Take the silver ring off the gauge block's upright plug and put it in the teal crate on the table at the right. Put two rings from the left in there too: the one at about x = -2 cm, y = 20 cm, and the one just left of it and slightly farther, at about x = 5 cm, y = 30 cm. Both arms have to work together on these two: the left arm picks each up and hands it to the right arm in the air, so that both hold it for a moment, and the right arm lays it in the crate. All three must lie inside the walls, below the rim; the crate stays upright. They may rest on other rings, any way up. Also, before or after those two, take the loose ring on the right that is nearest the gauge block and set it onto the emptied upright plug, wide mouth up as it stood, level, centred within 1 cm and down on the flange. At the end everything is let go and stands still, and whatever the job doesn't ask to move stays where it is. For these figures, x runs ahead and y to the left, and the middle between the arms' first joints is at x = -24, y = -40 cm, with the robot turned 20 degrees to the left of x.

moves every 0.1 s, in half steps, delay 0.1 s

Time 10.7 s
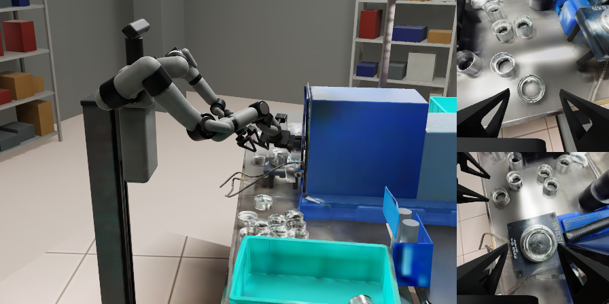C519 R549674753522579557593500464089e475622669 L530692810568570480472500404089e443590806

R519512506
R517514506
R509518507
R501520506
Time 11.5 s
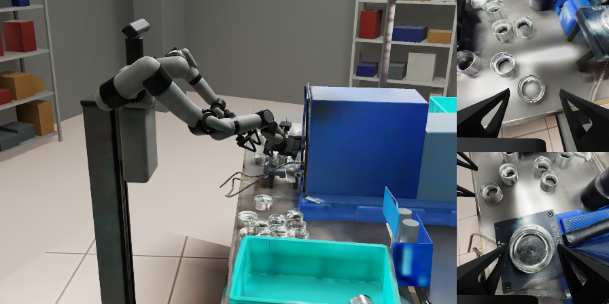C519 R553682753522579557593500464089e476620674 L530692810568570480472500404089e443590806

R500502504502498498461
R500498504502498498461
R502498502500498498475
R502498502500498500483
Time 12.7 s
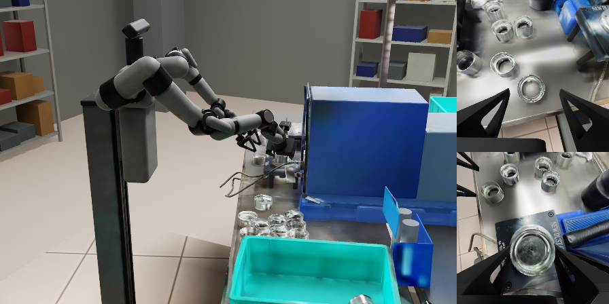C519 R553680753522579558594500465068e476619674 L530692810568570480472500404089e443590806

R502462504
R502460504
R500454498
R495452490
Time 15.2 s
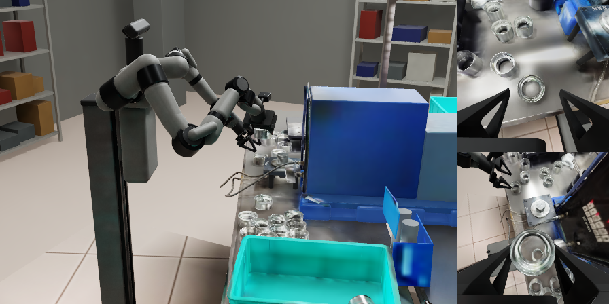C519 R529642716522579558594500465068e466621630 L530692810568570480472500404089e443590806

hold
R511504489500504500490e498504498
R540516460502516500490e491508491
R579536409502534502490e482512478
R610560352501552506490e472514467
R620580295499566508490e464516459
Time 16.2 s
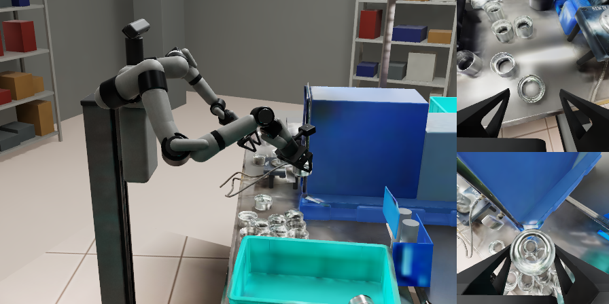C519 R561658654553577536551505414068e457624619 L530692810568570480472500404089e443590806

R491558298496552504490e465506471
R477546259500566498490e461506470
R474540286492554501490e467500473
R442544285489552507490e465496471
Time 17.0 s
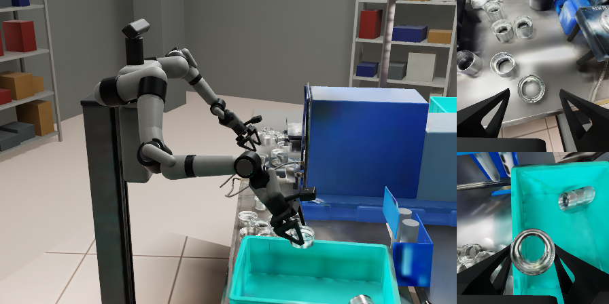C519 R546672566560578484473501404068e444625608 L530692810568570480472500404089e443590806

R483508470498510500490e494500497
R493506493
R497504494
R497502494
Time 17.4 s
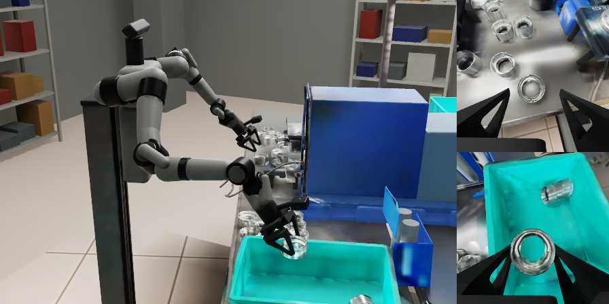C519 R542673559559578479466500406068e441625607 L530692810568570480472500404089e443590806

R497502494
R497500494
R498502496
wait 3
R500514498 L504504502
R500524496 L508508501
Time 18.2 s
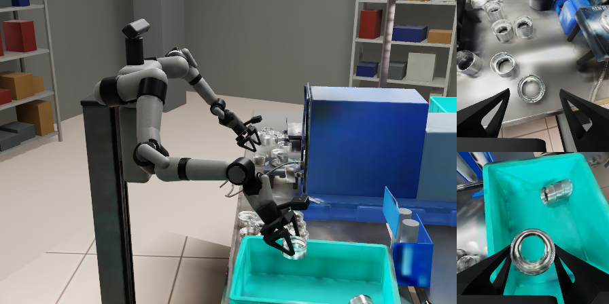C519 R542673559559578478466499406068e441625607 L530692810568570480472500404089e443591806

R499528494 L510512503
R504526498 L512510501
R508522501 L508514501
R508520499 L508514499
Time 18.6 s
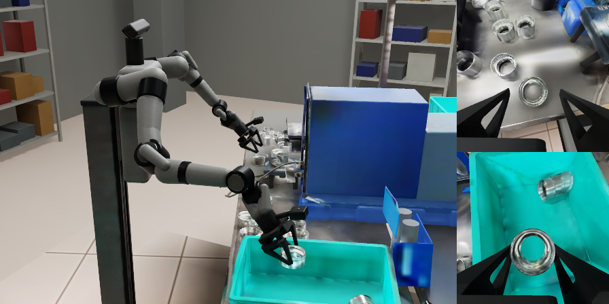C519 R541680557557578477465498406068e442625607 L533693811569570481473500404089e443593806

R508520499 L508512499
R506522501 L508514499
R506522503 L506516501
R506522501 L506516501
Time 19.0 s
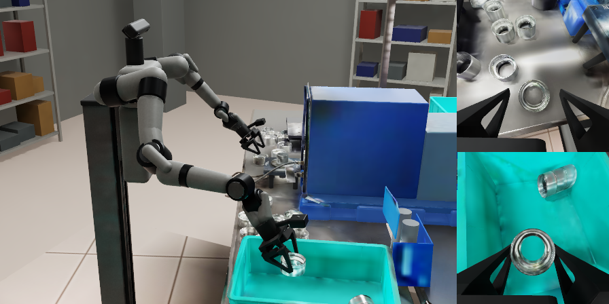C519 R541685557558578477465498406068e444626608 L535695811569570481473500404089e444597806

R506522501 L502518500
R506520503 L502520500
R509520505 L498520500
R509522505 L496520498
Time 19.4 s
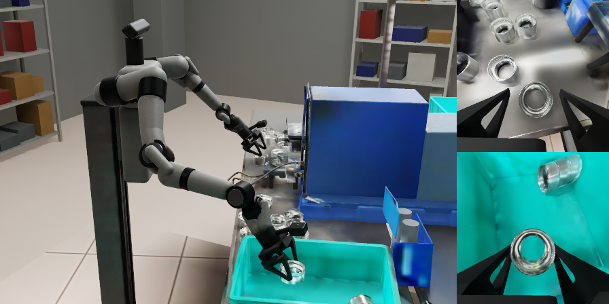C519 R541691556558578477465498407068e445626610 L537697811569570480473500404089e444600805

R508520503 L496520498
R506522503 L496522500
R507522505 L494522501
R509522505 L494522501
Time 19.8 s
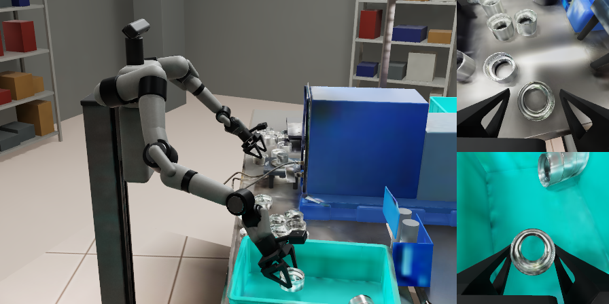C519 R541697556557578476464498407068e448626612 L537700811569570480472500404089e445603804

R509518505 L496520498
R509514505 L496520500
R509508505 L496518500
R511502505 L494518501
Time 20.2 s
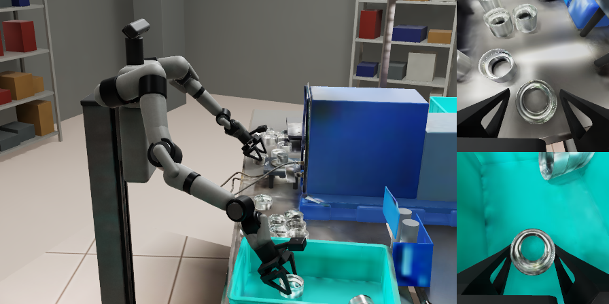C519 R540702556557578477464498407068e451626614 L537703811569570480472500404089e445606804

R510496503502498498514 L494512499500502502460
R508494503502498498513 L496506500500502502460
R508492501500498498511 L496504502500502502474
L496504502500500502482
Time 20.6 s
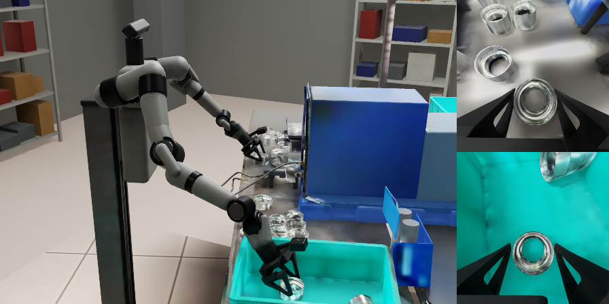C519 R542701556558578477465499406079e452625614 L537704810569570480472500404068e445607803

R496506504 L496504502502500502482
R496506504 L496504502502500500482
R498484504 L496484502
R496466502 L496464500
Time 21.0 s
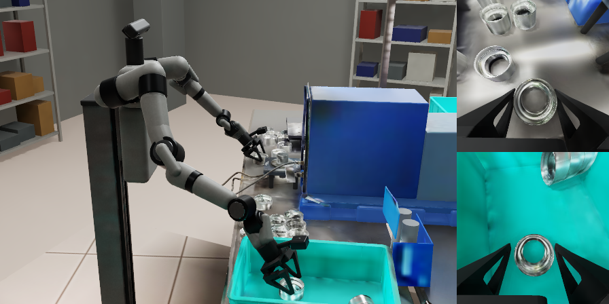C519 R543700557559577477466499406079e452625614 L537704810568570480471500404068e445607804

R496472496 L498468502
R491492491 L507476513
R490508497 L513480511
R490510499 L513482507
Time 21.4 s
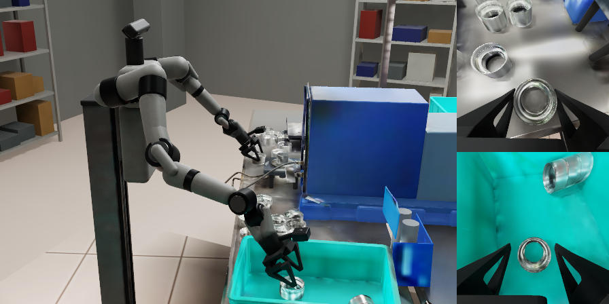C519 R544695557560577478467499406079e449626612 L534703809566572479471499404068e444604804

R492508499 L513482507
R492506499 L513482509
R494504499 L511484507
L508490503
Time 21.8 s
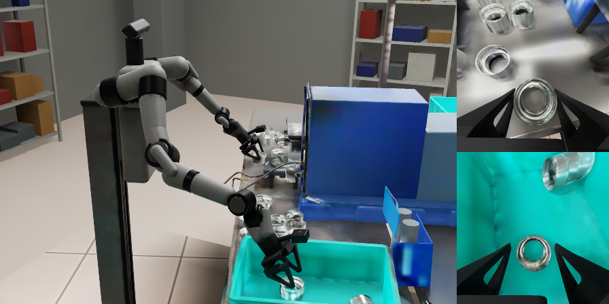C519 R543696558560577478466499406079e449626612 L535702810567571479471499404068e444603804

L504494502
L504496500
hold
hold
hold
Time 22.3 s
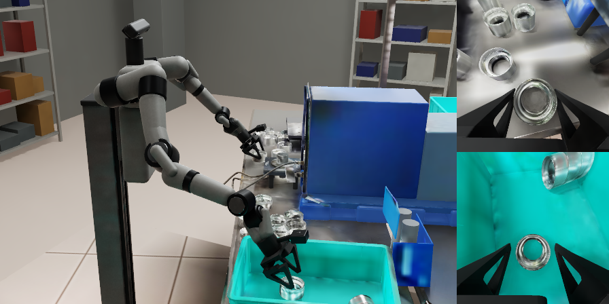C519 R543696557559577478466499406079e448626612 L535701810568571480472500404068e444603805

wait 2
R500492502 L500490496
R500482500 L497480492498502498490
R500464498 L489462469495510490490
R496456496 L479454450492516485490
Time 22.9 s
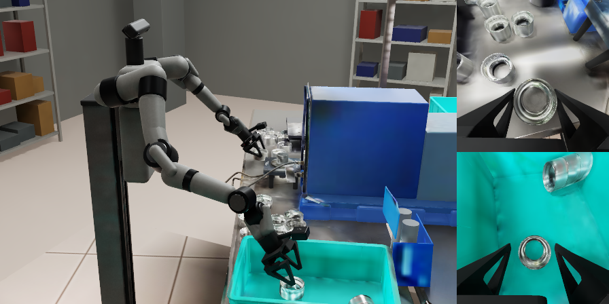C519 R543693558559577478466500406079e447626611 L536697808570568478470500405068e444600805

R496450504510494499500 L473454434492518483490
R493452511518488498500 L467460437492516483490
R487452531526482495500 L467460437492514483490
R483450554530478495500 L467458437492516483490
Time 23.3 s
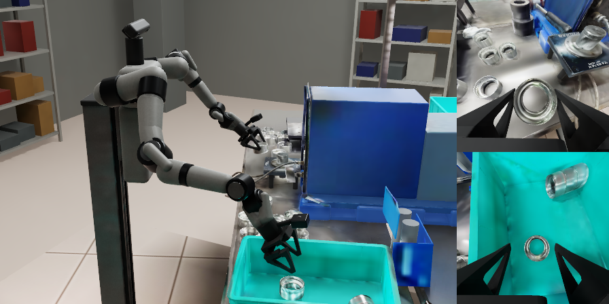C519 R543683560561578488471508405079e443624607 L534685795576555466459499409068e442591806

R477456575532476497500 L469456435492516483490
R472458581532476497500 L471454435492518483490
R473458585534476497511 L471454433492518483490
R473458585534476497511 L471454433492518481490
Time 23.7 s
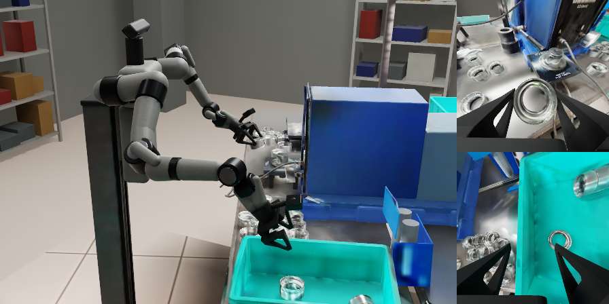C519 R539672575564575515487530405082e435623603 L530674782579541454450500414068e441586806

R475456585532476497507 L473454430492516481490
R475454585532476495500 L475452430490516481490
R475454585532476495500 L475450430490518481490
R475456585534478497500 L475450432492518481490
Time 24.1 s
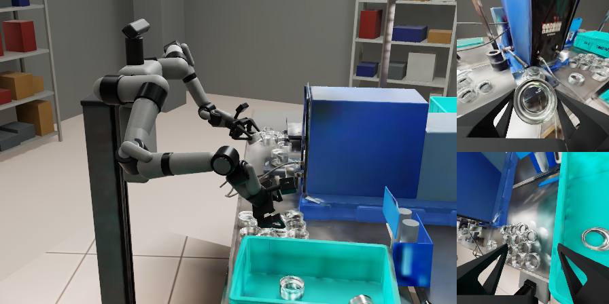C519 R535662592562567542504551414089e430622601 L526663768578526443441503420068e440583806

R475454587534476497500 L475450430492518481490
R477450587534476495500 L475448428492518481490
R477448585532478495500 L475450428490518481490
R475448585534478495500 L475450430490518481490
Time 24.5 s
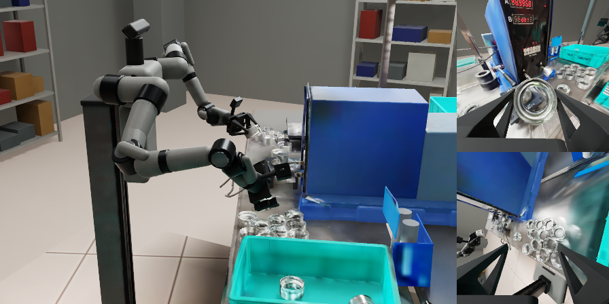C519 R530652609555553565518568429089e427623600 L522652755573512433432508427068e440582806

R475450587534476495500e491492493 L475450430490516481490
R477450589536476494500e493488493 L474446426490516479490
R477450585532476495500 L474446424488518479490
R478446583534478495500 L474446424488518479490
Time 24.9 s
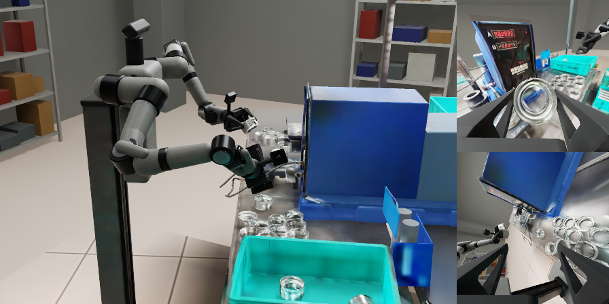C519 R525641627544534583531581451089e426622600 L518641742566498425426515434068e440582806

R477446585534476495500 L478444426490518479490
R477446589536476494500e504498500 L478440426488518477490
R479442589535476492500e506494497 L478442426488518477490
R478442583533478493500 L476444426488518479490
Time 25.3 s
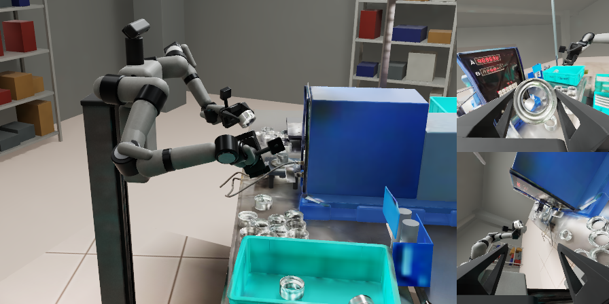C519 R520632645530512595539589477089e427624601 L514630728556484418422522442068e441585806

R480438578531478493500 L476442426490518479490
R479436585535476492500 L478442426490518479490
R479438585535476492500e524510514 L476444426490518479490
R479438585535478492500e524510516 L476444424490518479490
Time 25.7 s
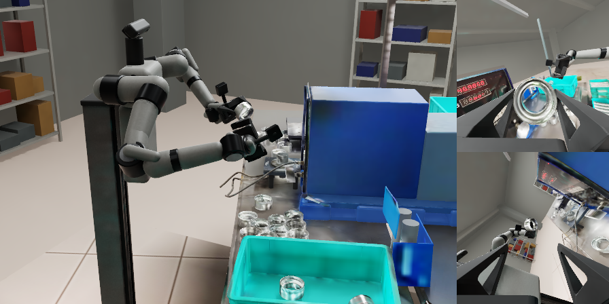C519 R515621661514490598543590503089e430626603 L510618715543471414419530450068e443591806

R480436582535478492500 L474444426490518477490
R480434582535478492500 L474442426488520477490
R481440574533480493500 L477446432490518481490e528540479
R485444566529482493500 L478450438490516483490e530532479
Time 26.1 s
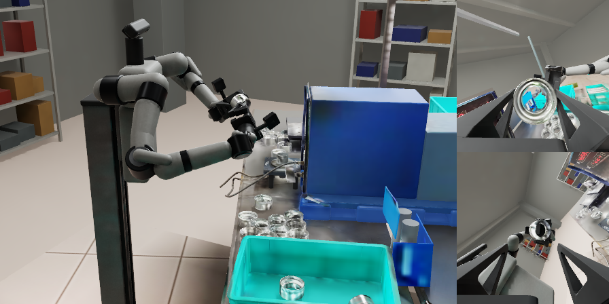C519 R511611678498468595543585529089e435629607 L506608702527460412419539457068e446600804

R489456549523486494500 L483464451494512484490
R492464537519490494500 L488476463495508488490
R498478518512496497500 L490492477498506496490
R499490508 L495498488
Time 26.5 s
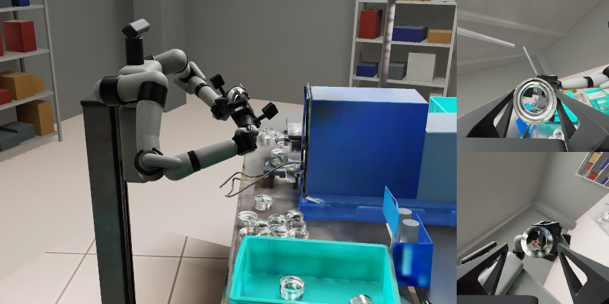C519 R508604687489456589542579544089e440633612 L503601694518454413420545460068e450604801

R502496502 L495502494
R500496500 L497504494
R502496500 L497504494
R502496500 L495504494
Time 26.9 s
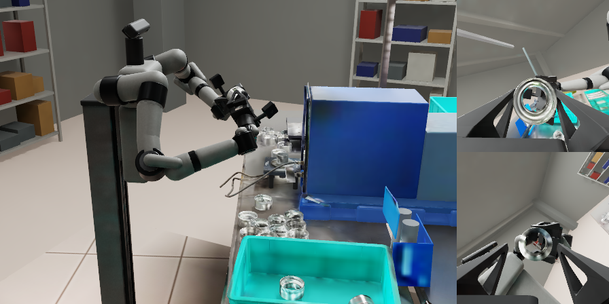C519 R508604687489455589542579545089e440633613 L503600693517454413420545461068e451605801

L496502496
L498502498
hold
hold
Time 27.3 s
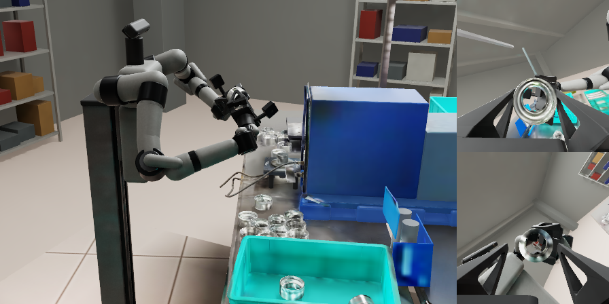C519 R508603687489454588542578546089e441633613 L503600693517454413420545461068e451605800

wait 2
R497500514500494498500
R496500524500488498500
R496500524500488498500
R499500512500494498500
R495500509
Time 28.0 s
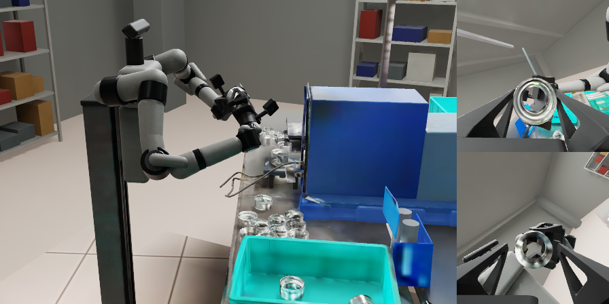C519 R508603691483454587541577549089e444633615 L503600693516454413420545461068e451605800

R493502509
R491502511e497492492
R491504511e497492492
R493504509
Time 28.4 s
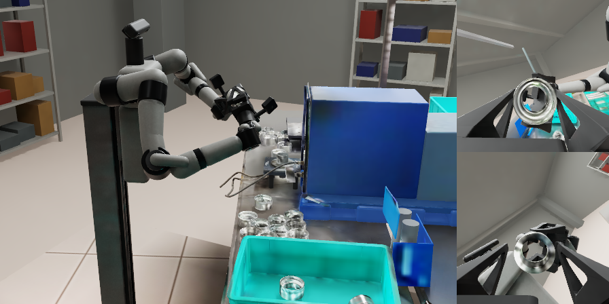C519 R506602693482453586541576550089e444633615 L503600693516454413420545461068e451605800

R495500509498498500500
R495502507
R496504504498500500461
R498504502498500500461
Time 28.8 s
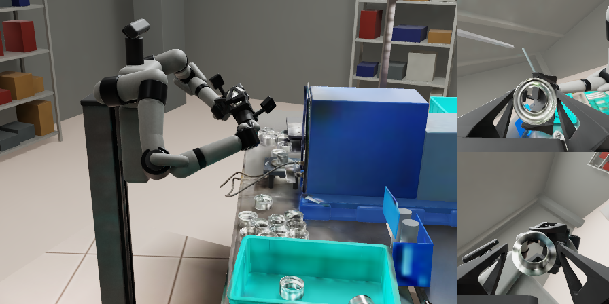C519 R505602694481453586540576551083e444633615 L503600693516454413420545461068e451605800

R498504502498500500475
R500504500498500500483
R500504500498500500483
R500504500498500502483
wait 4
L502502500500498500522
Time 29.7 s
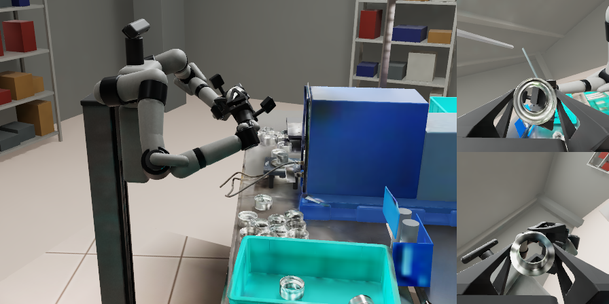C519 R505602695481454587540577550068e444633615 L503600693516454413420545461068e451605800

L502502500500498500522
L500500500500500500519
hold
hold
